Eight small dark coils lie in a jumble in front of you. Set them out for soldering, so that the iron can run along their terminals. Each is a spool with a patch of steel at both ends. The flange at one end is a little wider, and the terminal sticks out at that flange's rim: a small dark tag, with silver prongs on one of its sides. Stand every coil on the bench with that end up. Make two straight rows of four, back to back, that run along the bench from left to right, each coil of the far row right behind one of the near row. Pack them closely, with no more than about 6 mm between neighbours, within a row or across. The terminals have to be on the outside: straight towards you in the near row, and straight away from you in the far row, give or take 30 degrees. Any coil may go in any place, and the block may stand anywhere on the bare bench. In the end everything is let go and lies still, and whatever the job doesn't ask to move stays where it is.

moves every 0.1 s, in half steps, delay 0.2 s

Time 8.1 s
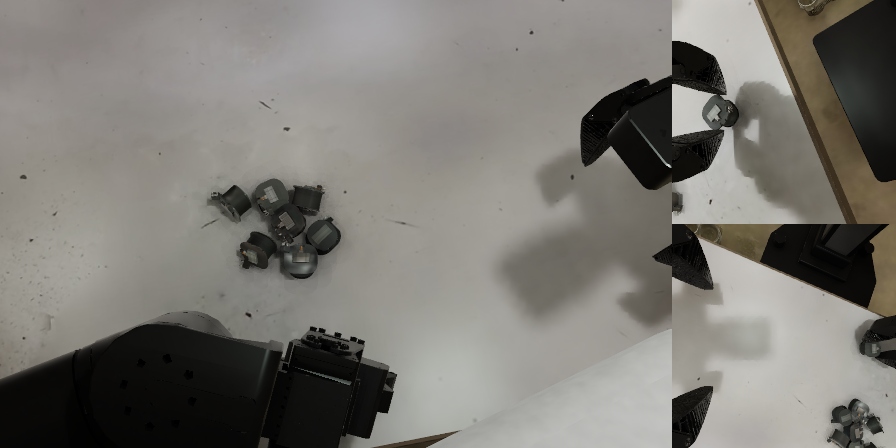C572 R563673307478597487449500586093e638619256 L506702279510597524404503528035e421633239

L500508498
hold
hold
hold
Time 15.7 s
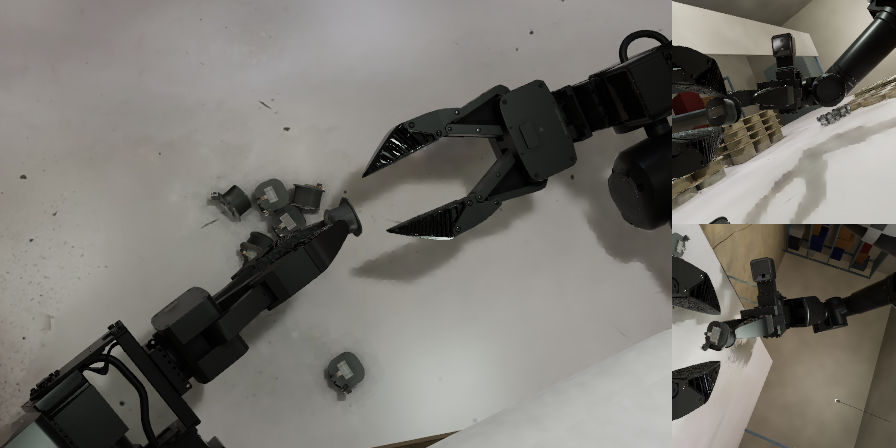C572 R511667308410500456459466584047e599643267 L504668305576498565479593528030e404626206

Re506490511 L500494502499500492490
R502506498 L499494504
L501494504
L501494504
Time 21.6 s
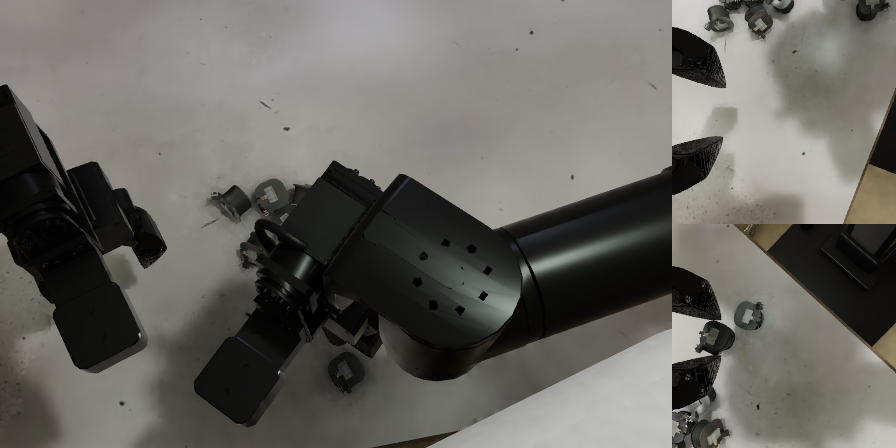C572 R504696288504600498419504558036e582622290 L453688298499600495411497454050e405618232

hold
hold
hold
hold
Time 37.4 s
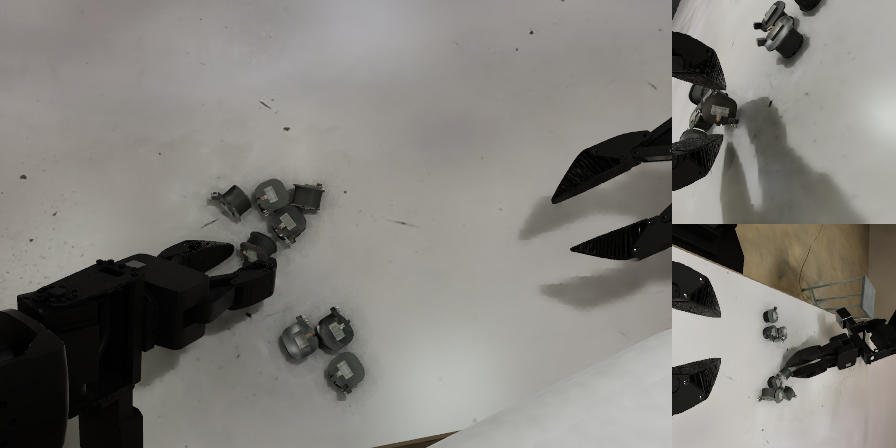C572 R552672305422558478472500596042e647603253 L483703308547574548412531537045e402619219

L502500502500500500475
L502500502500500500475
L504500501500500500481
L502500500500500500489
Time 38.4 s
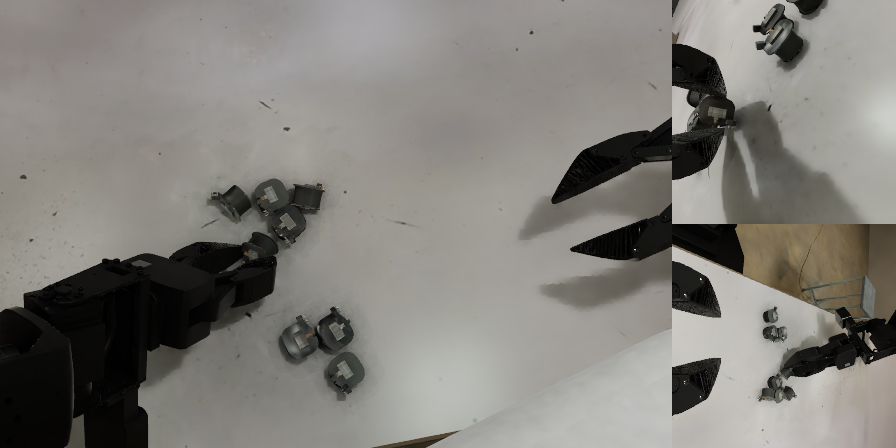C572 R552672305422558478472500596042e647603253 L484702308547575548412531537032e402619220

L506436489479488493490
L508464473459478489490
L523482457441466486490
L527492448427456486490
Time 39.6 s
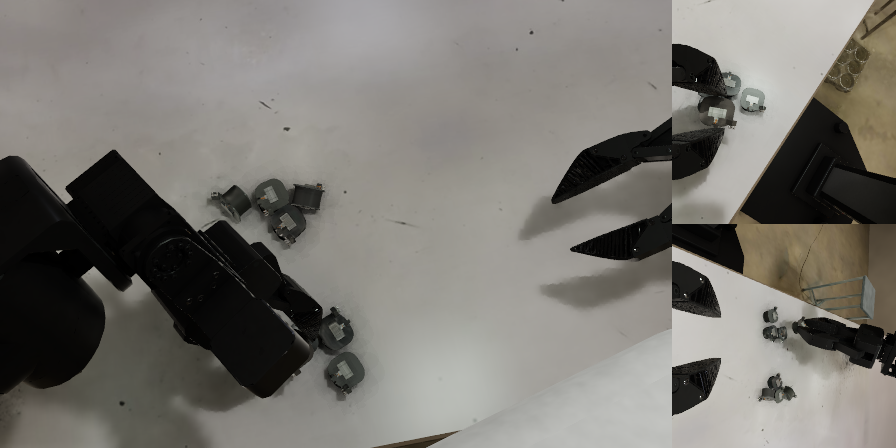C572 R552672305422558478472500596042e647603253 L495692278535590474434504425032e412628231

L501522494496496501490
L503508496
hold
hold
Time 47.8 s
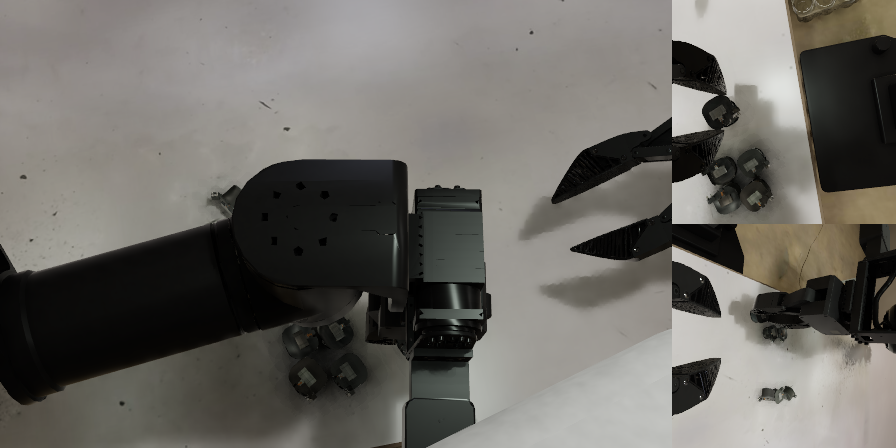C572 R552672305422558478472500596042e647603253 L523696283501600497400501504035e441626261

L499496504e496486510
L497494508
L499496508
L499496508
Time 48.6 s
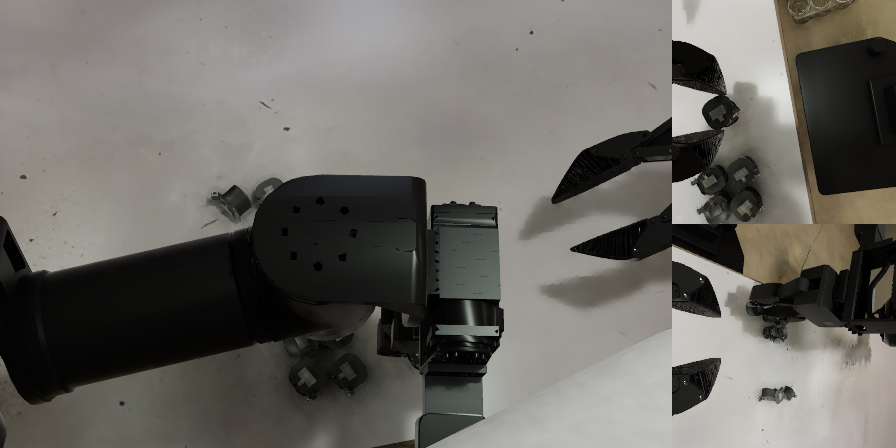C572 R552672305422558478472500596042e647603253 L524696282501600497400501505035e442626262

hold
L498502500
L494506499500498502490
L496512497
L499516496e498480514
L501518496e497478516
L496516501
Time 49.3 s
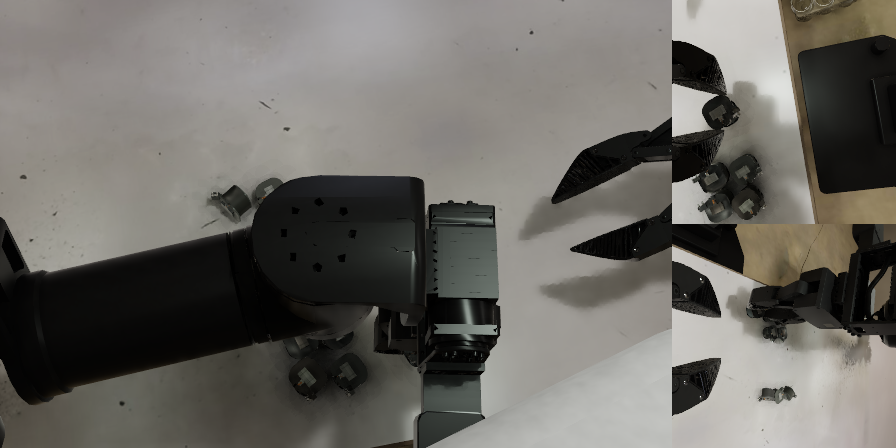C572 R552672305422558478472500596042e647603253 L524698282501600497400501503035e442625262

L498516498
L501514496
L503516496
L503518494e503490507
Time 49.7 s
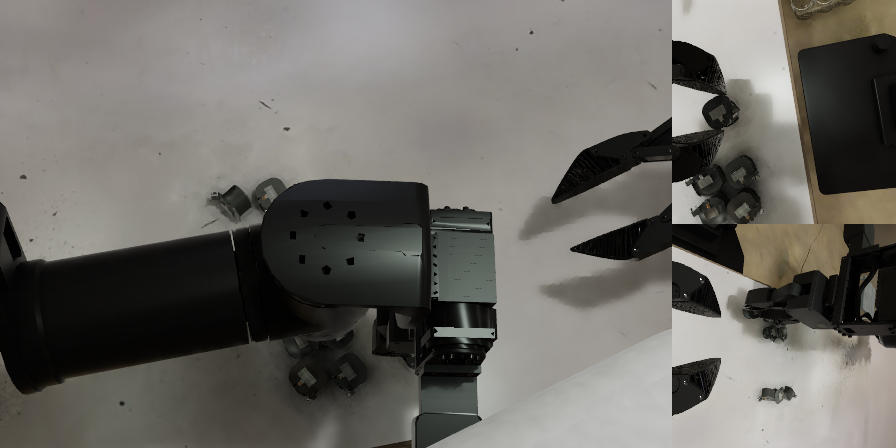C572 R552672305422558478472500596042e647603253 L523700283500600498400500503035e441623264

L503516494e503490509
L498512498
L500508498
L502504498
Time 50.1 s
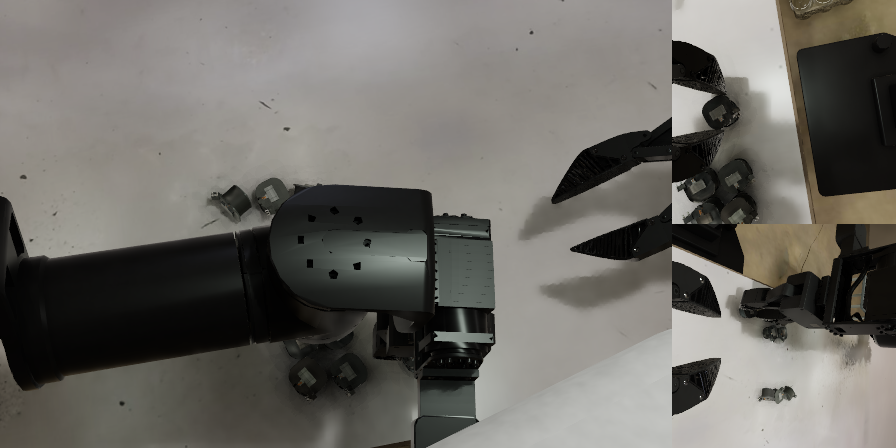C572 R552672305422558478472500596042e647603253 L523703283500600497400500503035e442623264

L503502496
L503502496
L503502496
L503502496
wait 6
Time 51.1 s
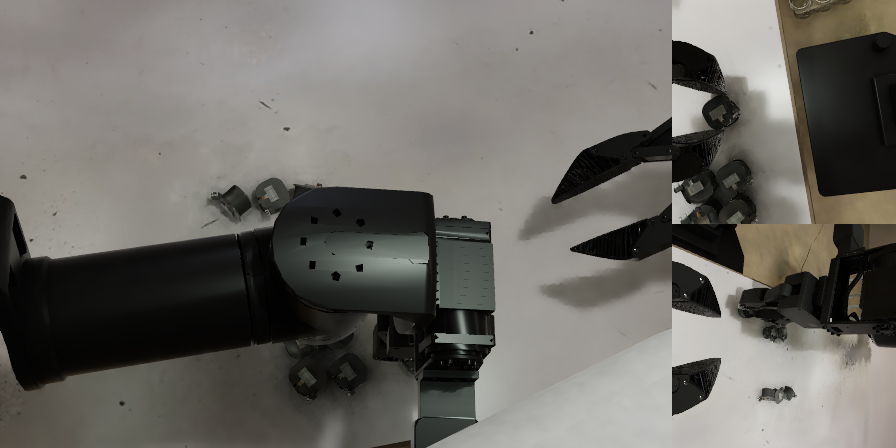C572 R552672305422558478472500596042e647603253 L524704282500600497400500504035e442623264

L500502500
L500504500
L500502500500500500514
L500500500500500500510
L500500500500500500508
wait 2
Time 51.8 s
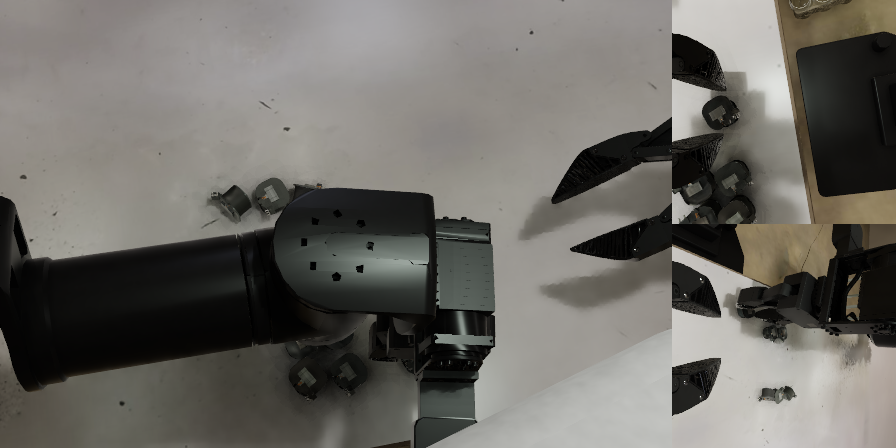C572 R552672305422558478472500596042e647603253 L524704282500600497400500504044e442623264

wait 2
L500498500
L500494500
L500476500
L500458502
L494452513502504498500
L487454520502506498500e481462515
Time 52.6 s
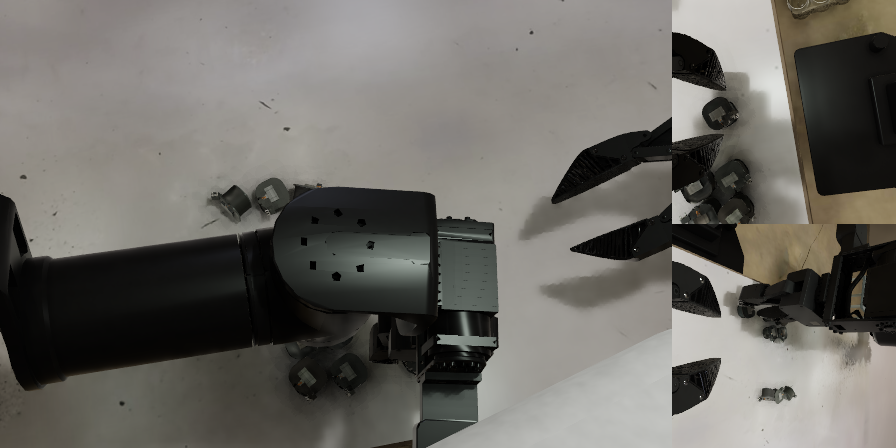C572 R552672305422558478472500596042e647603253 L524700281500600497400500504044e441621265

L456472548507520495500e462450510
L432490572512534490500
L403502596515540492500
L396502605520546491500
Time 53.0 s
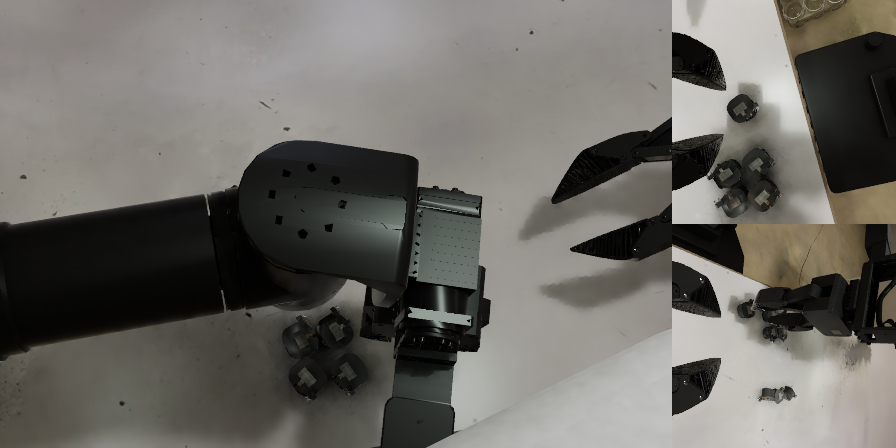C572 R552672305422558478472500596042e647603253 L518694289505600500402505521044e436614266

L391500608519548493500
L392498606519546495500
L405494600521542495500e472486485
L413494589519538495500e467492480
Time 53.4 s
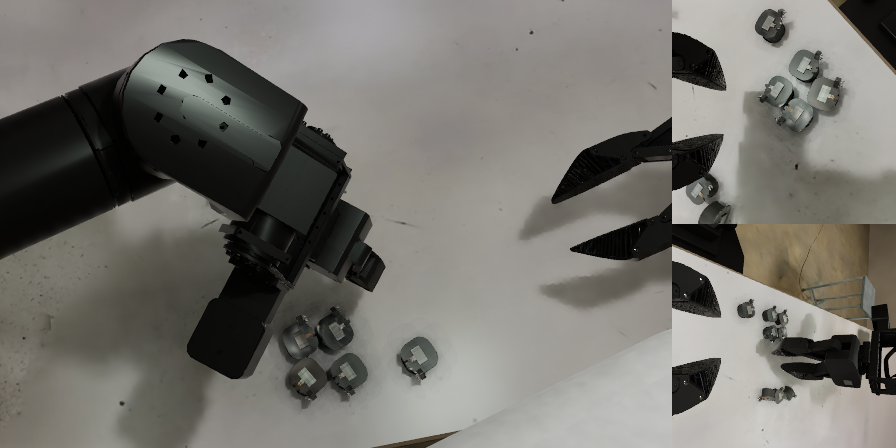C572 R552672305422558478472500596042e647603253 L498696309514598510417506556044e428605265

L449496553511524496500
L470496525506512499500
L490496511504504499500
L493498505
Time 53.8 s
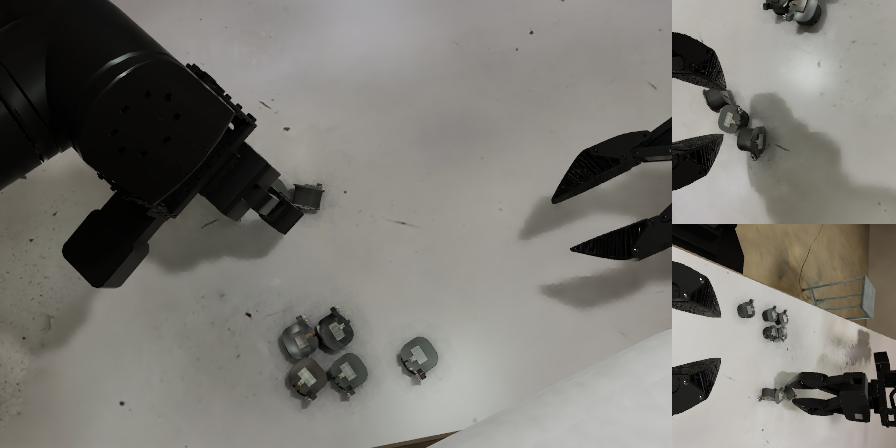C572 R552672305422558478472500596042e647603253 L486695321519597516430502572044e424603263

hold
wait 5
L502510502
L503520505
L506532503
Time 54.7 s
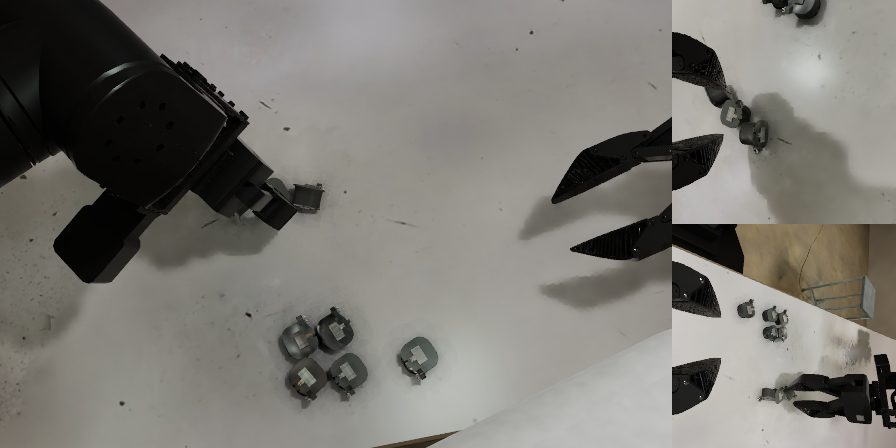C572 R552672305422558478472500596042e647603253 L486695322519597517430501571044e423603263

L508536501498500498500
L506530499
L504522499
L506516501
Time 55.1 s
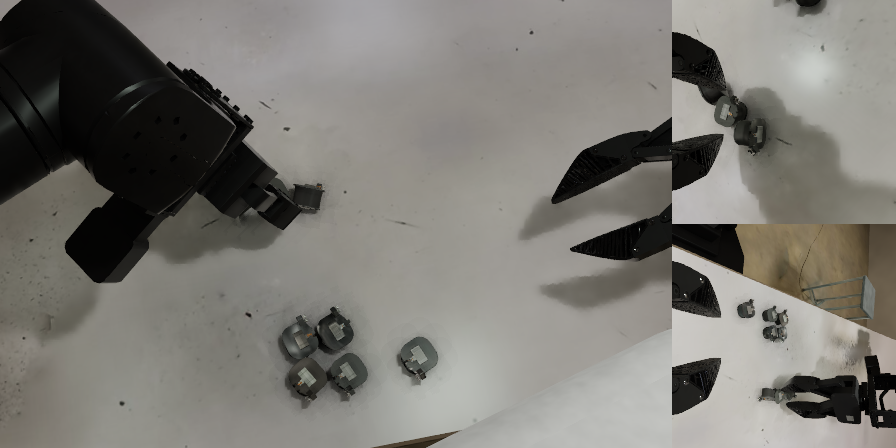C572 R552672305422558478472500596042e647603253 L486700323520596518430502571044e424605263

L506516499
L502512498
L503506496
L502504498500500500479
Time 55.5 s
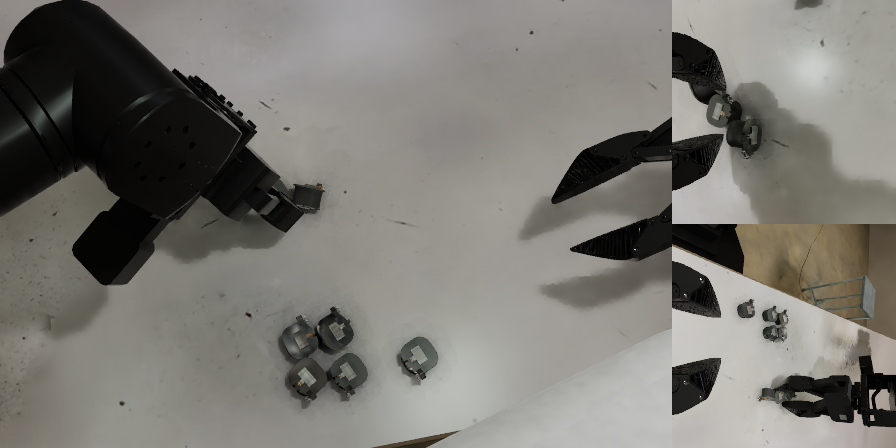C572 R552672305422558478472500596042e647603253 L487704324520596517430502571044e425606263

L502504498500500500479
L502502498498500500484
L502502498498500500490
L502502498500500500490
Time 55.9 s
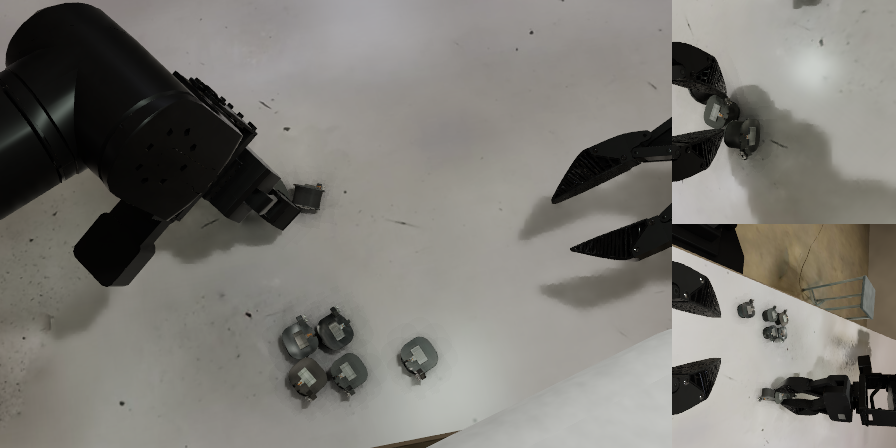C572 R552672305422558478472500596042e647603253 L487704324520596517430502571034e425606263

L502502498500500500490
hold
hold
hold
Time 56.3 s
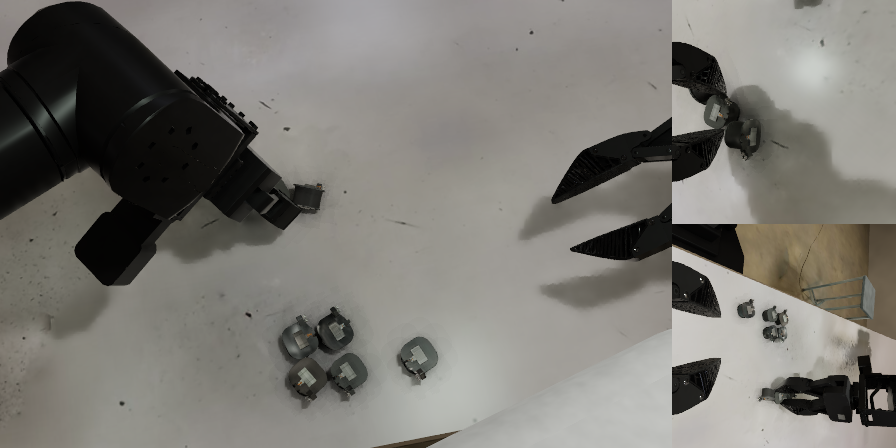C572 R552672305422558478472500596042e647603253 L487704324520596517430502571034e425606264

L500486498
L500470498
L499442506
L496424514
L509442497
L518470479
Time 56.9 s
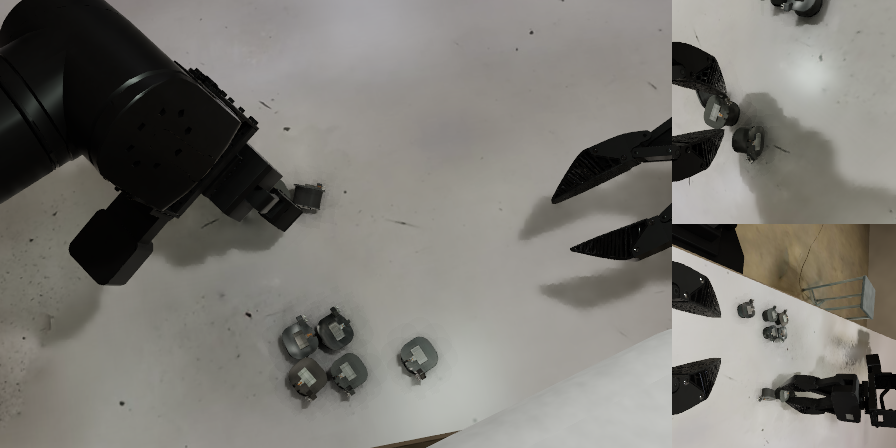C572 R552672305422558478472500596042e647603253 L488696322520597515430503571034e424604264

L542490438502498500490
L559496410
L572498392502498498490
L573498388502496498490
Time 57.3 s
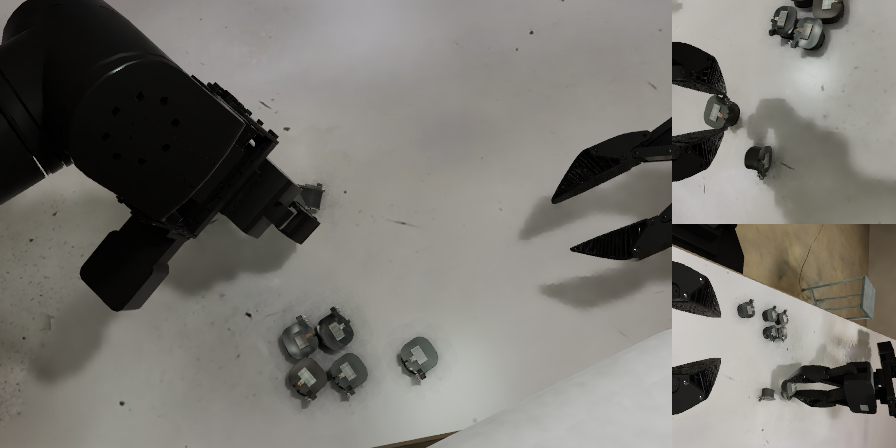C572 R552672305422558478472500596042e647603253 L496692311519597518428502570034e423606262

L571502386
L571504386500498500490
L557514410e517556482
L544524430500500498490e517554481
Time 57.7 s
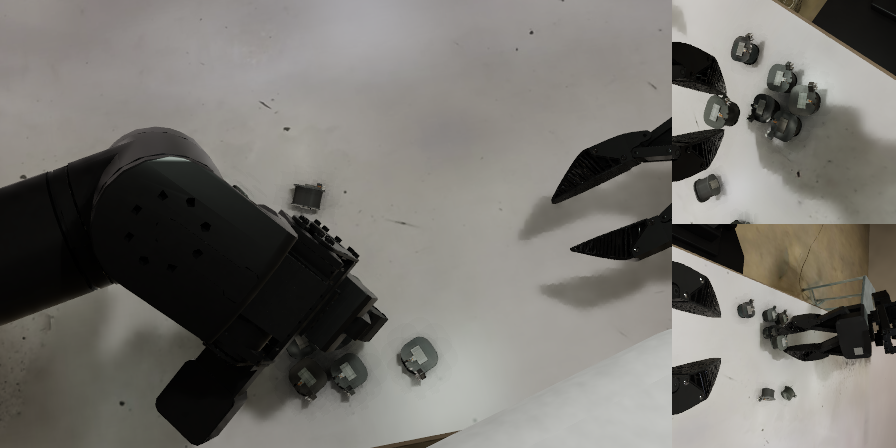C572 R552672305422558478472500596042e647603253 L510692289518596520425500567034e423614258

L523518469
L510506489
L499500504
L499498504
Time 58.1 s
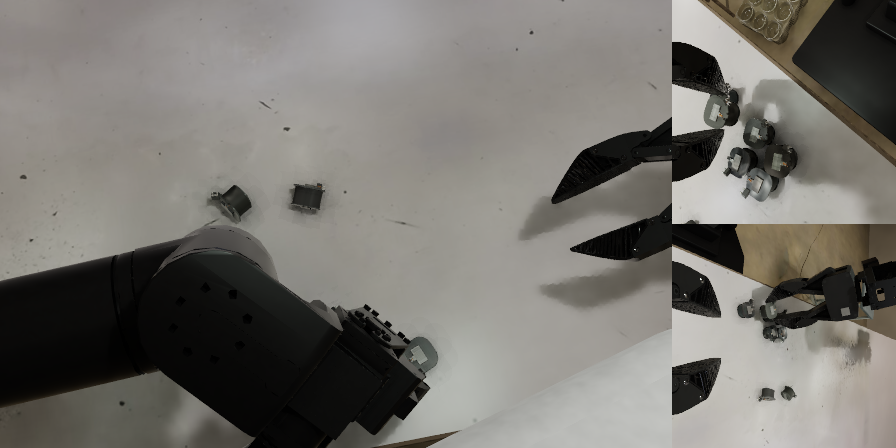C572 R552672305422558478472500596042e647603253 L515696280519596520426501567034e426621256

L499498504
L499498504
L499498504
L499498504
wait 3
L496510501498504498490
L494520499495508493490
L492526499496504497490
L494524499
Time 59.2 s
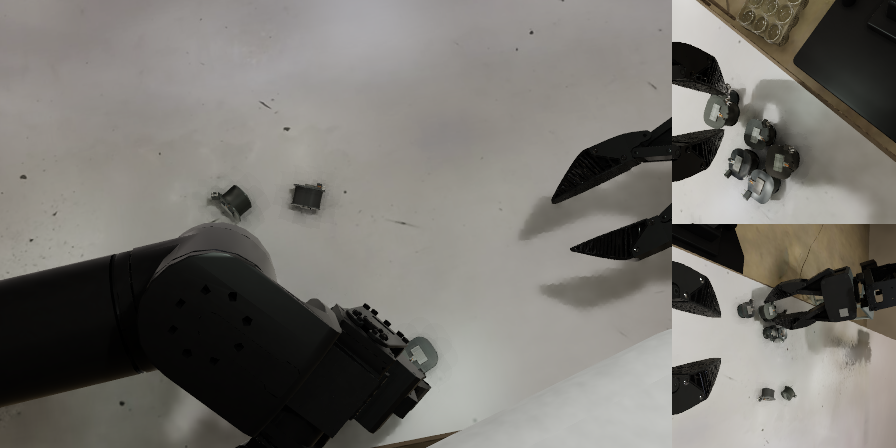C572 R552672305422558478472500596042e647603253 L516697280523596518428504569034e425621256

L499522494
L501518494
L501516494
L503514494
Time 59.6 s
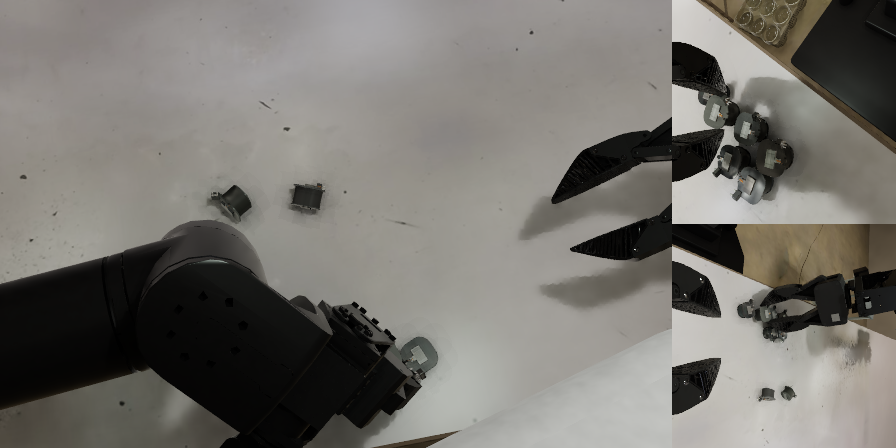C572 R552672305422558478472500596042e647603253 L514701281522596518428503569034e425622254

L501508494
L501504494
L501502496
L501502496
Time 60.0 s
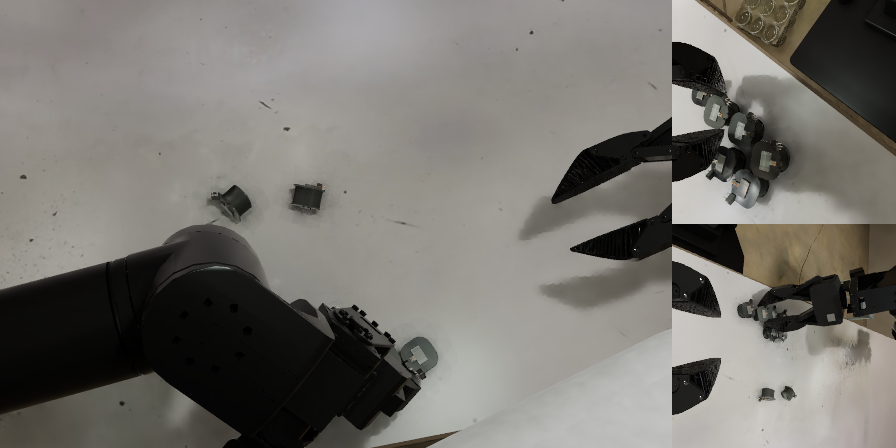C572 R552672305422558478472500596041e647603253 L515703281522596518428504569034e425623254

L501502496
L501502496
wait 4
L500502500
L500504500
L500504500500500500514
L500502500500500500507
hold
hold
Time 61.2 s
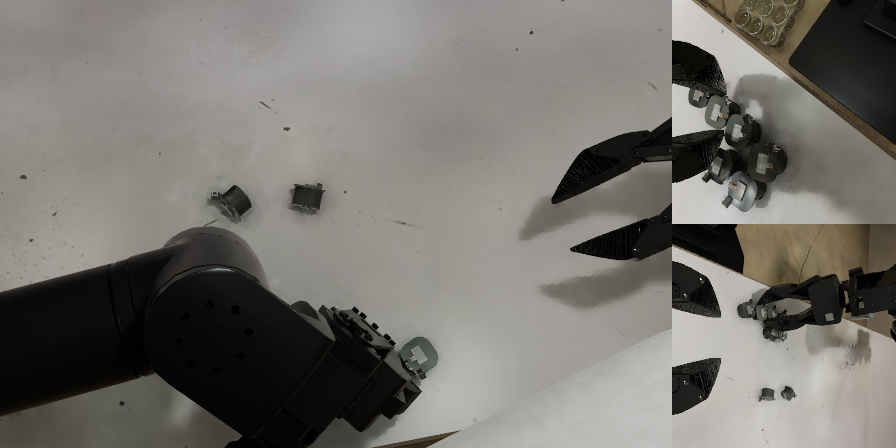C572 R552672305422558478472500596041e647603253 L515703280522596517428504569041e425623254

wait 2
L500498500
L500494500
L498476498
L494458499
L490452511504496501500
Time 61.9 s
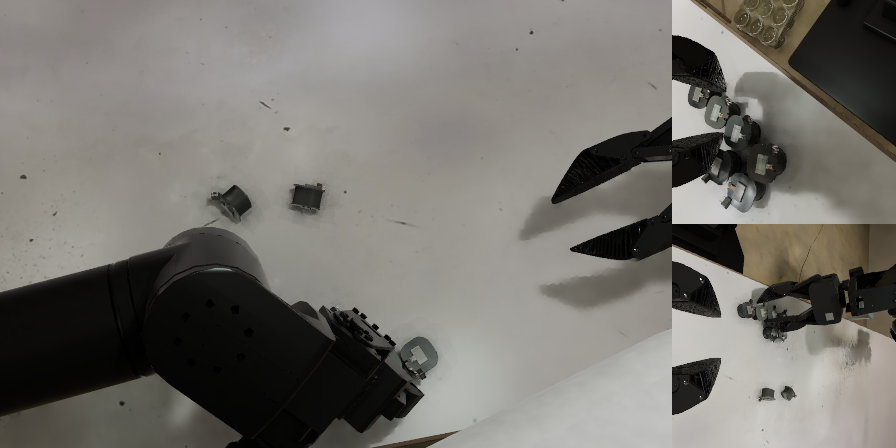C572 R552672305422558478472500596041e647603253 L515702279522596517428505569041e425622254

L487454520506492503500
L475470557516476511500
L463484591527462519500
L458494609535452520507
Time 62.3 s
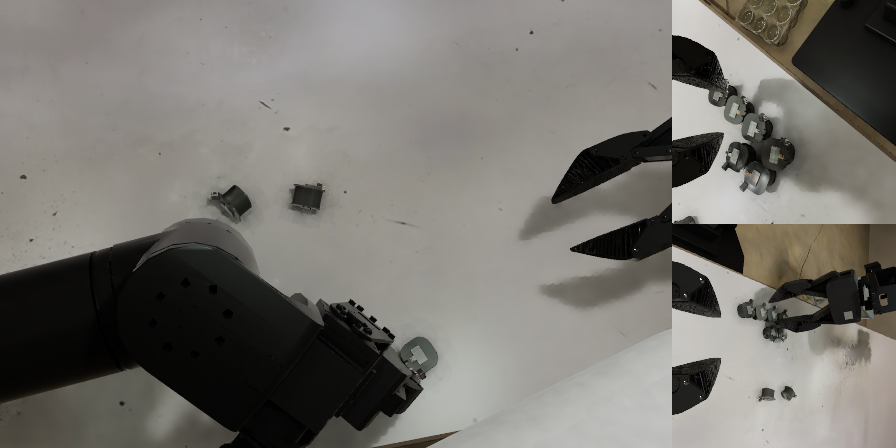C572 R552672305422558478472500596041e647603253 L511694285517596524422498562041e425621255

L457500619540448519507e533540495
L458502607538452514505e534544493
L465500594535458510500
L479502557523474508500
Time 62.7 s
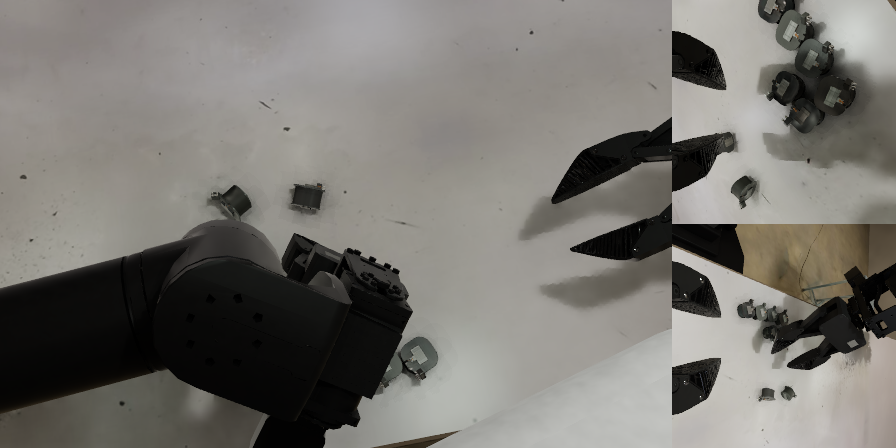C572 R552672305422558478472500596041e647603253 L502692309490585552408473527047e429624255

L490504525510486504500
L497502508
L497500504
hold
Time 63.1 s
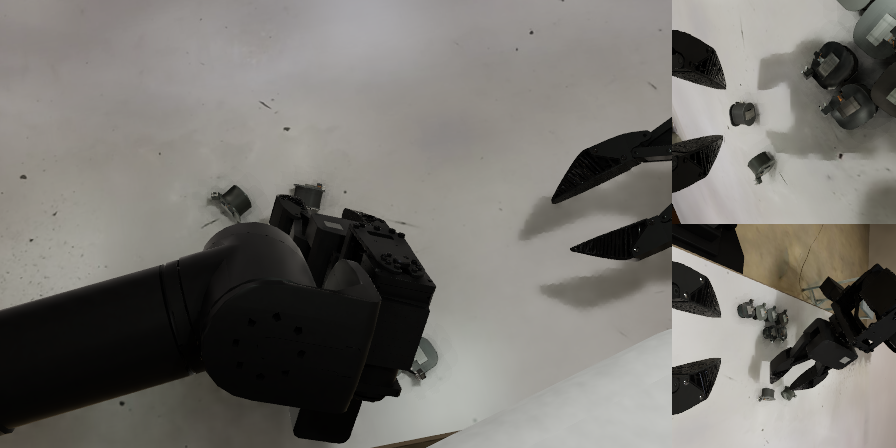C572 R552672305422558478472500596041e647603253 L499693317480578559406468511047e432628255

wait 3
L497508508
L494516513
L491530521
L490540525502500502500
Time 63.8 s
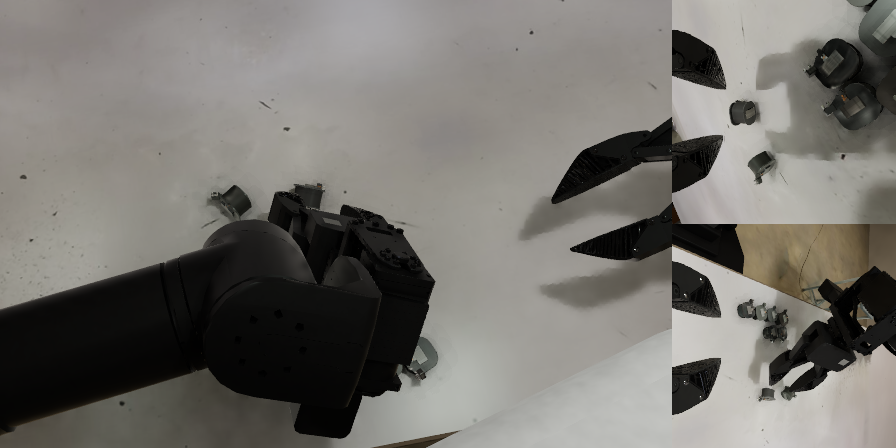C572 R552672305422558478472500596041e647603253 L498694319480578559406468511047e433629255

L488538522
L494532515
L494522513
L496518510
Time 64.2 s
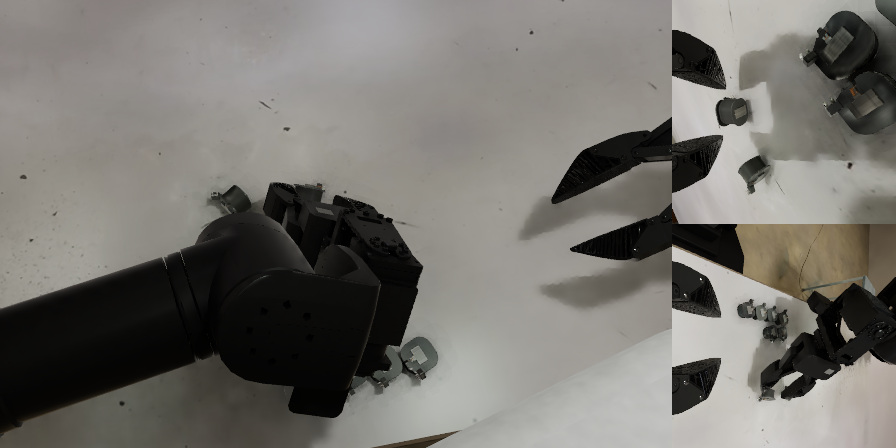C572 R552672305422558478472500596041e647603253 L496701324479577560406467510047e434629255

L497512506
L499508504
L500506502
hold
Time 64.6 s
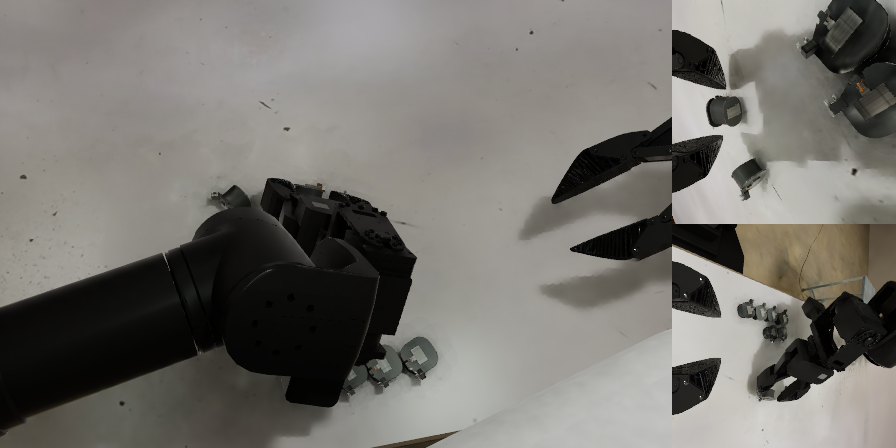C572 R552672305422558478472500596041e647603253 L496703326479577560406467510047e435629255

L500502498500500500475
L500502498500500500475
L500502498500500500481
L500502500500500500490
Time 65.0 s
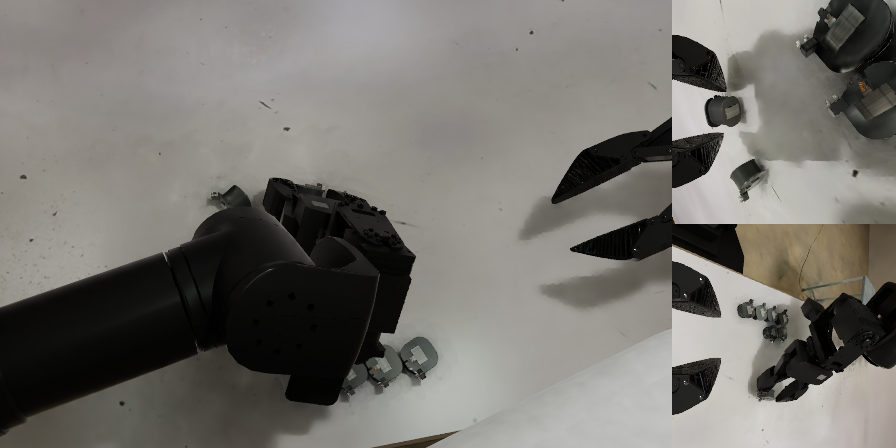C572 R552672305422558478472500596041e647603253 L496704326479577560406467510032e435629255

L500502500500500500490
L500502498500500500490
R486498510498500500506 L500484498
R471494520494500497506 L500468498
R436484546493502491505 L499438508504502501490
R410474569492502487500 L498416514508504501490
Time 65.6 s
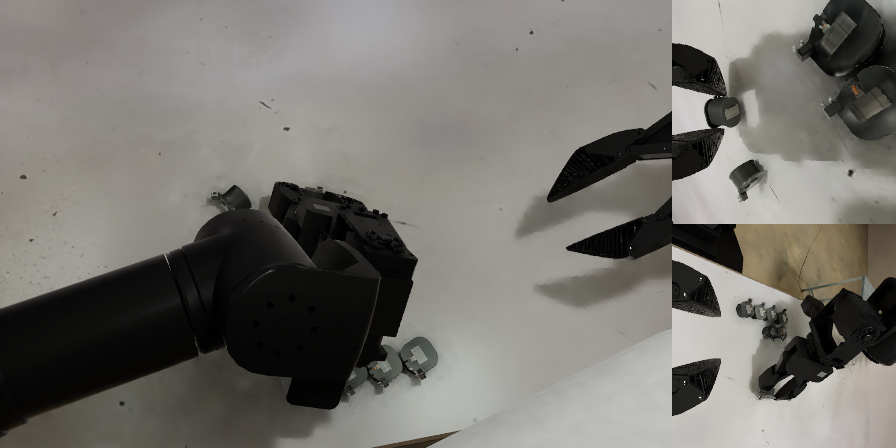C572 R550672306422558477473502596044e645605255 L496703325479578559406467511032e434629256

R388462577494500489500 L502412527526516504490
R386464581492502489500 L504420535543526511490
R386466581492502487500 L505428533556532519490
R388466581492502487500e367510598 L508424536565536523490
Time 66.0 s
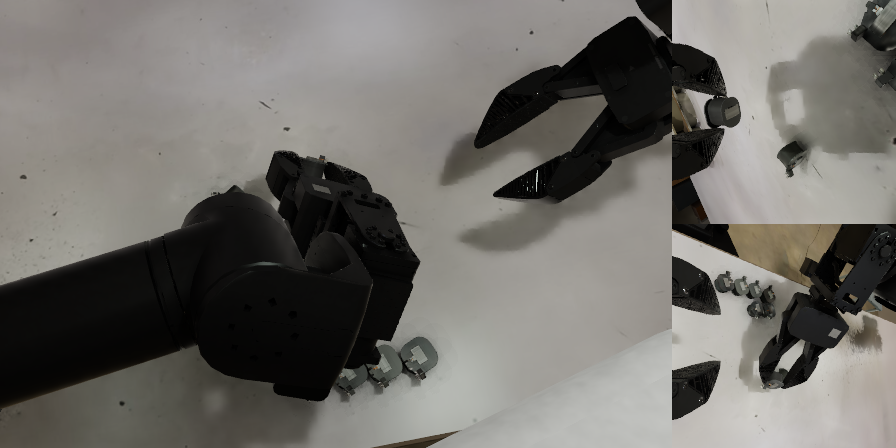C572 R530669320428564473476514596047e628615271 L497685329483565574409461514032e430625256

R395468576492502487500e365496586 L507428534567532525490
R399472571492502487500 L505432531565528527490
R431480550493502491500 L504454523545520519490
R461488530497502495500 L497474516528510515490e495504493
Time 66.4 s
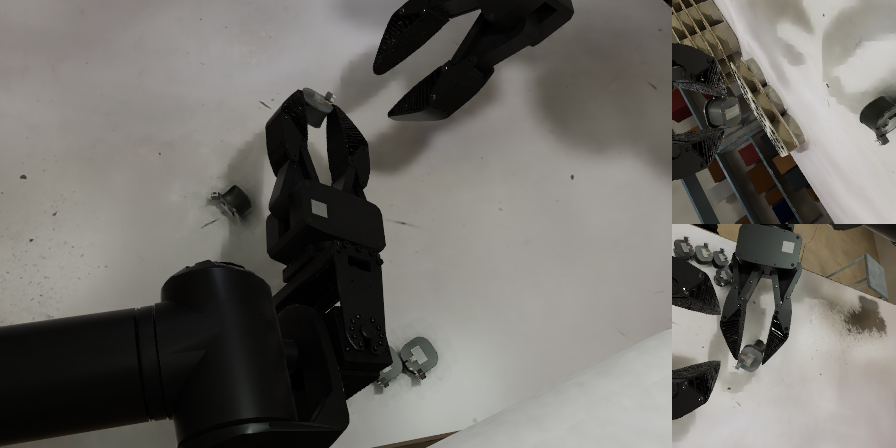C572 R508663335435570469479522595047e605616288 L500669337497519598421439509032e426624253

R489498516 L496484510515504506490e499506494
R495500505 L495498503
L495498503
L497496504
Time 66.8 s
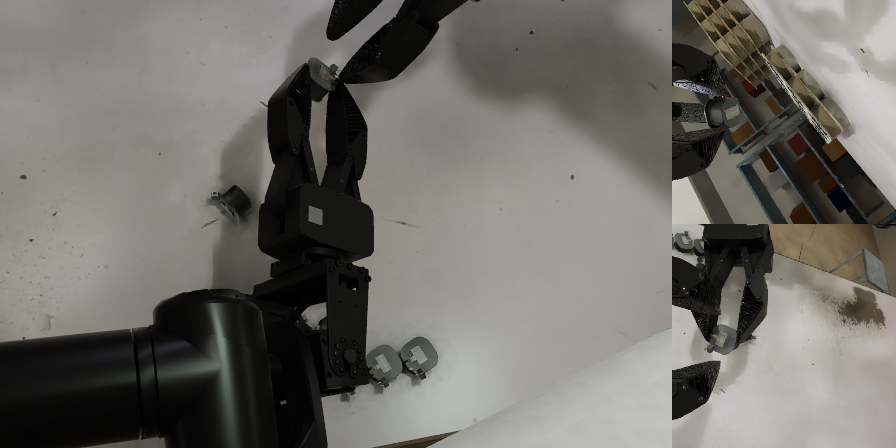C572 R503661339436570469480524595047e594613293 L500666339501507600425434505032e425624253

L498496502
L498496502
L498496502
L498498502
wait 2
R494508499497496504500
R486516498494492509500
R485522495495496505500
R485522492
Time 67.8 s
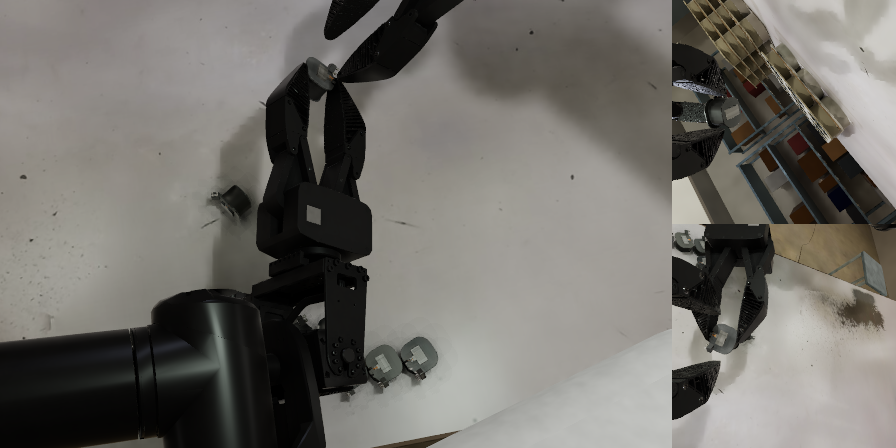C572 R501662339435568466476524594047e593614293 L499666339501507600425434505032e425624252

R487514492
R491512492
R491510494
R491510494
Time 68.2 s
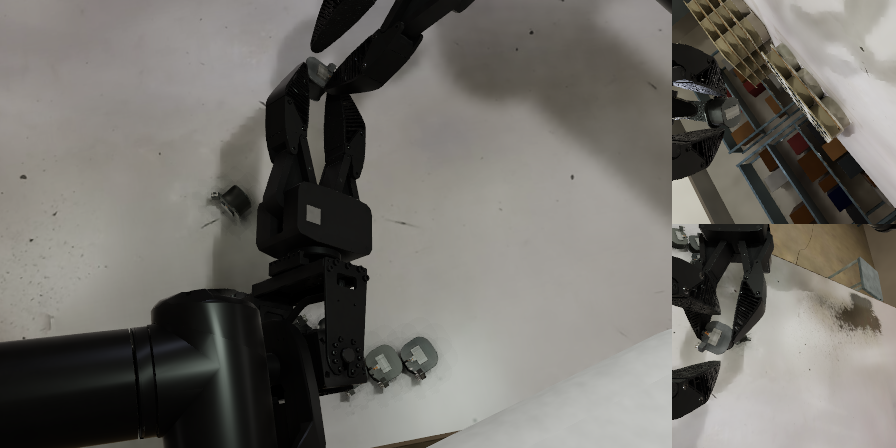C572 R499666338435567465476526594047e590615293 L499666339501507600425434505032e425624252

R494506497
R500504498
R500502500500502500477
R500502500500502500477
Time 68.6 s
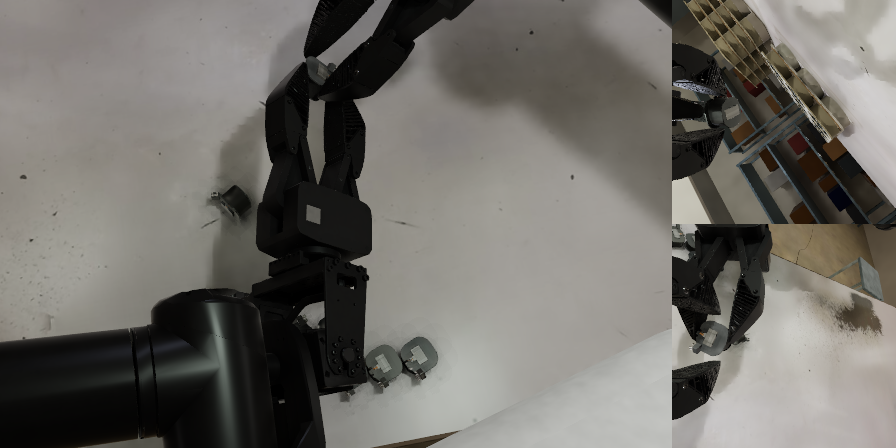C572 R498667337435567465476526594047e590616293 L499666339501507600425434505032e425624252

R500502500500500500482
R500500500500500500489
R500500500500500500489
R500500500500500500489
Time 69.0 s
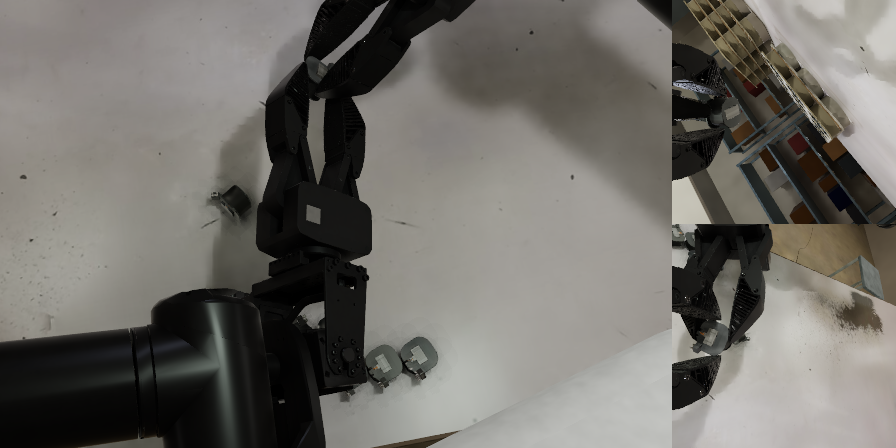C572 R498667337435567465476526594036e590616293 L499666339501507600425434505032e425624252

L500500500500500500514
L500500500500500500510
L500500500500500500507
hold
hold
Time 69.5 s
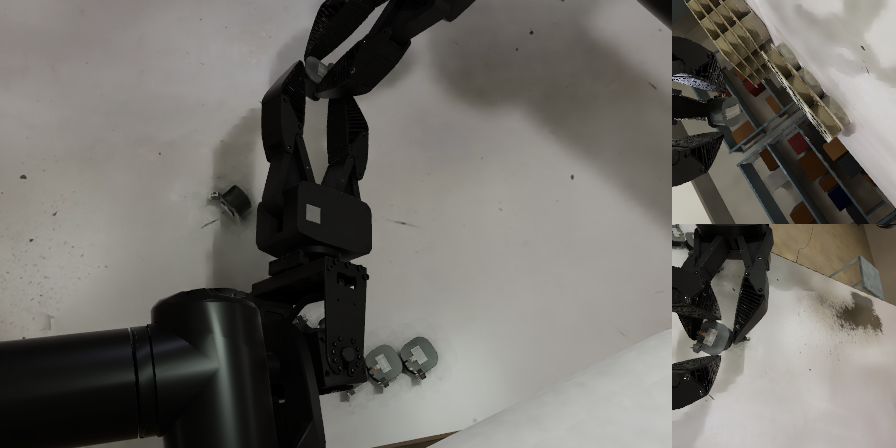C572 R498667337435567465476526594036e590616293 L499665339501507600425434505041e425624252

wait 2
L499502496
L497502493
L490512474
L481522454
L475534451486500502500
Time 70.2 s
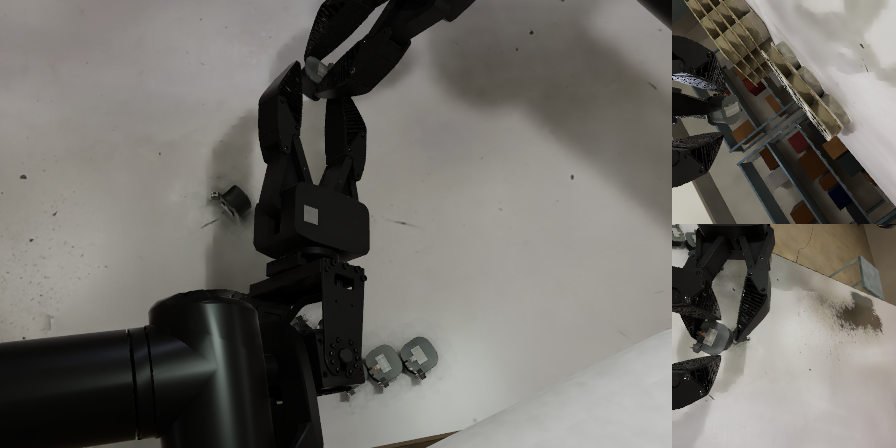C572 R498667337435567465476526594036e590616293 L498665338501506600425434504041e423624251

L478536460473500502500
R504506490504498499490 L479532476453502501500
R505510483509494495490 L477536490437502502500
R515532448527480486490 L474522500431502503500
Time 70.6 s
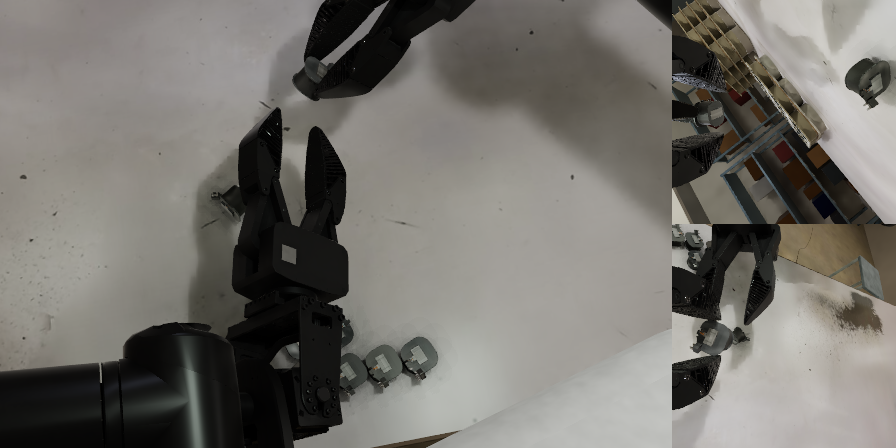C572 R498667337435568466476525594036e592616292 L493676329501528596426436519041e419620249

R521548418542468476490 L473522502427502502500
R526562387546458469490 L470520507429500503500e513442547
R528566377548452467490 L472524508429500503500e535450556
R517540422528468480490e518508491 L486510510460500500500
